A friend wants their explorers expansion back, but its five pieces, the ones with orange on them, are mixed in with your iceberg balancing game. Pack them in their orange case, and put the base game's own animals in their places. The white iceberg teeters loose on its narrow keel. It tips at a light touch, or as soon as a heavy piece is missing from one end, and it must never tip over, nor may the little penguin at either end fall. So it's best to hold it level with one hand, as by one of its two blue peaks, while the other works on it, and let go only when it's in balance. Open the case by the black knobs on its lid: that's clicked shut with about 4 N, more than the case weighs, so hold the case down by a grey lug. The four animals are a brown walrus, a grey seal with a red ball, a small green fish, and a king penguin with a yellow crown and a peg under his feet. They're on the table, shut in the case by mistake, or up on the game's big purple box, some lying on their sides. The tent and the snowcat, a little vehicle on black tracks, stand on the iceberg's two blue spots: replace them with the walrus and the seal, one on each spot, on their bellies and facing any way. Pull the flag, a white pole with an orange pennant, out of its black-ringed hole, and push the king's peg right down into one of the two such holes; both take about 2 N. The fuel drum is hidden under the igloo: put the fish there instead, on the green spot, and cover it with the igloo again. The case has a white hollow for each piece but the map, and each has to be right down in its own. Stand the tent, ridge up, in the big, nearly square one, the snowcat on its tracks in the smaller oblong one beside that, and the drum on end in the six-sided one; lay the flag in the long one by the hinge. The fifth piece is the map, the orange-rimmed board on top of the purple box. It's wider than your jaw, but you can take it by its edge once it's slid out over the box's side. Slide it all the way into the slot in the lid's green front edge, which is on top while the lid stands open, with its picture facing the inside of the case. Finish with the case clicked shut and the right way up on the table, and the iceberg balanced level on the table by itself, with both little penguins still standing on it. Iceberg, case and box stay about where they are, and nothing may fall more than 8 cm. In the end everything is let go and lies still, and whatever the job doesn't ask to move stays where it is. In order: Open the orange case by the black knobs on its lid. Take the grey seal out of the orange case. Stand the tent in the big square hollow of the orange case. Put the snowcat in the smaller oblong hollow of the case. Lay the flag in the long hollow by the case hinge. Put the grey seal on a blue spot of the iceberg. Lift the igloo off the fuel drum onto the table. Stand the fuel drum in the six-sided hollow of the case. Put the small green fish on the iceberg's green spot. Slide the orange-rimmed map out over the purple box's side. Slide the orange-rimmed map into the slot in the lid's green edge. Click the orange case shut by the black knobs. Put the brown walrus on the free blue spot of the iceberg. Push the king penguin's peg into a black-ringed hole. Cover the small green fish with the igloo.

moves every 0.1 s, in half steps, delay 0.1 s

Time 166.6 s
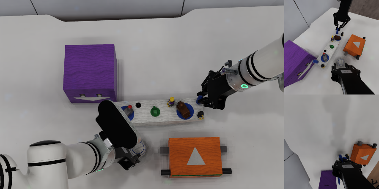C572 R538721319458591497504499400013e587628273 L497728292534591525556501417047e432615258

L507498493
L507498493
L507498493
L507500495
L505500497
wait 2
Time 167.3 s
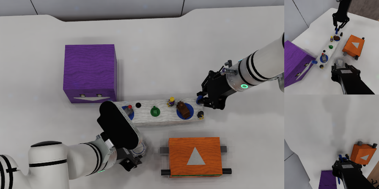C572 R538721319458591497504499400013e587628273 L498728291535591524556500417047e432615258

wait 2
L504506501
L508514501
L511526506
L513532510
L509524505
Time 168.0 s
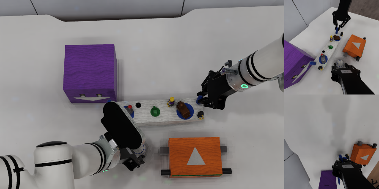C572 R538721319458591497504499400013e587628273 L500731291535591524557500418047e434618258

L506510503
L502502502502502500460
L500502502502502500460
L500502500500500500464
L500500500500500500464
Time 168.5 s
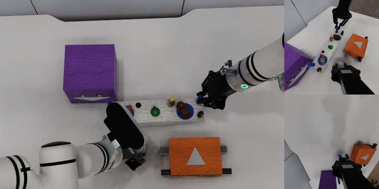C572 R538721319458591497504499400013e587628273 L501733292535591524556500417037e435620258

L500500500500500500464
L500492500
L500484500
L500452502
L499422504
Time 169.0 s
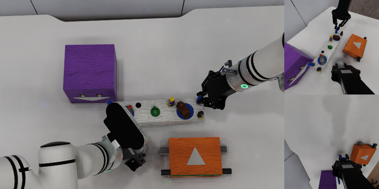C572 R538721319458591497504499400013e587628273 L501731291535591524556500417037e435618259

L507414521502496500490
L512422534502492500490
L523452552500486500490
L530478563500484500490
L530492559500484500490
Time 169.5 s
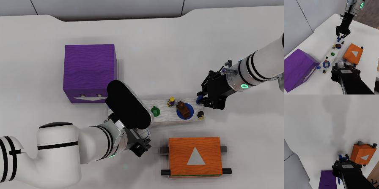C572 R538721319458591497504499400013e587628273 L504715298533591526563499422037e435607262

L519494535500490500490
L515504526500492500490
L512510528500492500490
L514510528500492500490
L513506524502494500490
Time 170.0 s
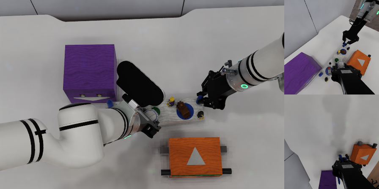C572 R538721319458591497504499400013e587628273 L508716307531591529570499428037e443608266

L512504518502494500490
L508504515
L506504515500496500490
L508504515
L510504515500496500490
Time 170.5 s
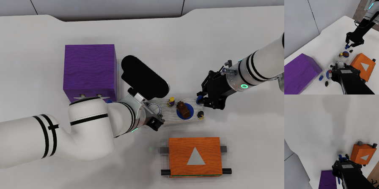C572 R538721319458591497504499400013e587628273 L510718311529591530573499432037e446611267

L508502513
L505498507
L501498504
hold
hold
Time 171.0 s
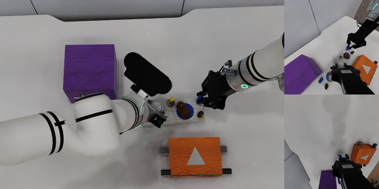C572 R538721319458591497504499400013e587628273 L511719313529591531574499433037e448612267

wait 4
L500502500
L498504498
L498516498
L498528498
L499522496
L498512498
L498504500500500498515
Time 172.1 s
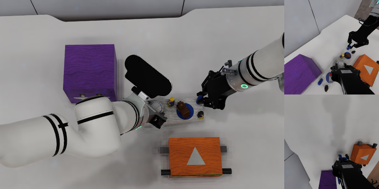C572 R538721319458591497504499400013e587628273 L512722313529591531574500433037e449614267

L496504497500500498515
L496504497500500500513
L498502498
hold
hold
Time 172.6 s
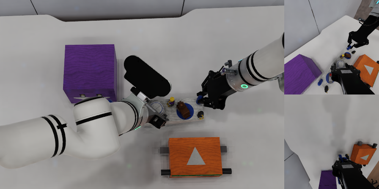C572 R538721319458591497504499400013e587628273 L512722313529590531574499433050e448614267

hold
L498492498
L497484495
L484462488
L475444478
L469440478
L461450473
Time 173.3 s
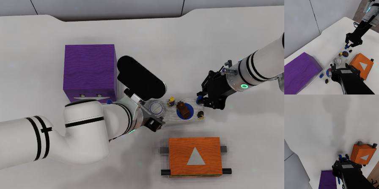C572 R538721319458591497504499400013e587628273 L508714309529590531574499433050e443608266

L454456466
L451458461
L469474478
R500500500500500500514 L488492496
R500500500500500500511 L500498502
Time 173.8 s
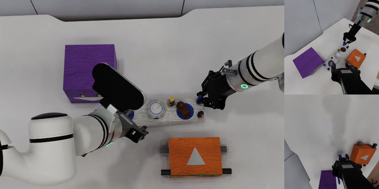C572 R538721319458591497504499400014e587628273 L500705302529591531574499432050e432600262

R500500500500500500509
hold
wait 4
R500492498
R502484498
R512460502
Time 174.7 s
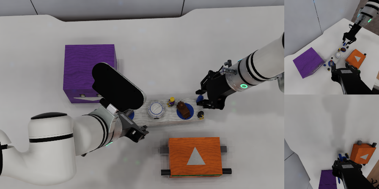C572 R538720319458591497504499400023e588628273 L500705302529590531574499433050e432600261

R520440503
R518458504
R540478505
R554486501
R556484506
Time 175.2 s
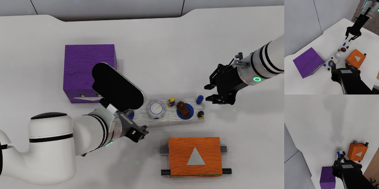C572 R543711319458591497505499400023e596626273 L500705302529590531574499433050e432600261

R544490504
R536494503
R532498500
R526498502
R520498501
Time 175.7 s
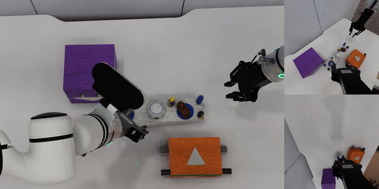C572 R553709320459591497505499400023e603625272 L500705302529590531574499433050e432600261

R516498500
R516498500
R516498500
R516498500
R512498500
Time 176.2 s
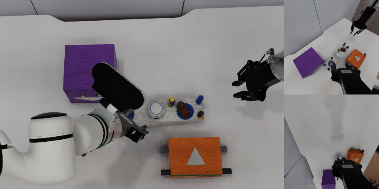C572 R557708320459591497505499400023e605624272 L500705302529590531574499433050e432600261

R506500501
hold
hold
hold
hold
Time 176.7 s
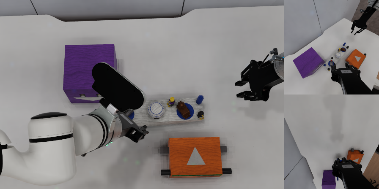C572 R558708320459591497504499400023e605624272 L500705302529590531574499433050e432600261

hold
hold
hold
hold
hold
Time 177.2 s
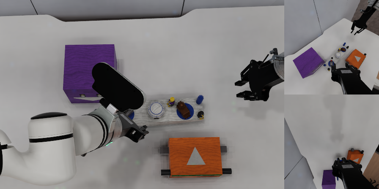C572 R558708321459591498504499400023e605624272 L500705302529590531574499433050e432600261

hold
hold
hold
hold
hold
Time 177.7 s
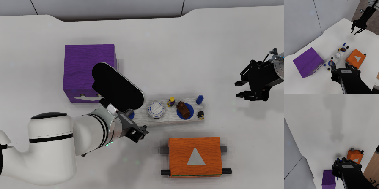C572 R558708320458591497504499400023e605624272 L500705302529590531574499433050e432600261

done
